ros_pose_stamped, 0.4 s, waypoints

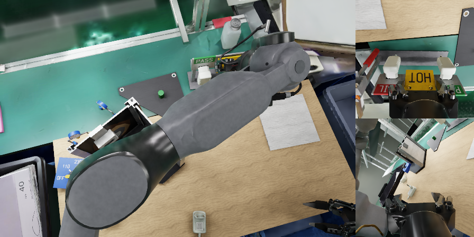R 379 -235 123, -10 95 -28, 59 -17 -79, 77. L 755 47 145, 48 21 -85, -40 92 0, 76. Camera 363 114 768, 28 7 -96, 23 -97 0
right_pose: {position: {x: 0.3785, y: -0.2352, z: 0.1234}, orientation: {x: -0.750, y: -0.280, z: -0.148, w: 0.581}}
right_gripper: {position: 0.0768}
left_pose: {position: {x: 0.7550, y: 0.0469, z: 0.1448}, orientation: {x: -0.194, y: 0.942, z: 0.056, w: 0.267}}
left_gripper: {position: 0.0760}

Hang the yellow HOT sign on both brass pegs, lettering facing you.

right_pose: {position: {x: 0.3784, y: -0.2350, z: 0.1237}, orientation: {x: -0.749, y: -0.280, z: -0.148, w: 0.582}}
right_gripper: {position: 0.0779}
left_pose: {position: {x: 0.7584, y: 0.0464, z: 0.1436}, orientation: {x: -0.192, y: 0.942, z: 0.054, w: 0.271}}
left_gripper: {position: 0.0693}
